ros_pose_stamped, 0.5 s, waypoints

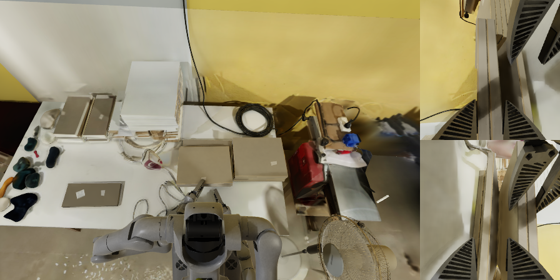R 284 -62 68, 93 35 -15, 14 6 99, 51. L 323 21 126, 86 -42 -30, -30 6 -95, 43. Camera -145 -12 1454, 50 -1 -86, 0 -100 1
right_pose: {position: {x: 0.2835, y: -0.0623, z: 0.0677}, orientation: {x: 0.431, y: 0.624, z: 0.536, w: 0.372}}
right_gripper: {position: 0.0508}
left_pose: {position: {x: 0.3230, y: 0.0211, z: 0.1264}, orientation: {x: -0.453, y: 0.667, z: -0.513, w: 0.293}}
left_gripper: {position: 0.0432}

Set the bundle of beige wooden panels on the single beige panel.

right_pose: {position: {x: 0.2573, y: -0.0741, z: 0.0677}, orientation: {x: 0.465, y: 0.623, z: 0.505, w: 0.375}}
right_gripper: {position: 0.0253}
left_pose: {position: {x: 0.3162, y: 0.0217, z: 0.0878}, orientation: {x: -0.416, y: 0.641, z: -0.550, w: 0.338}}
left_gripper: {position: 0.0032}
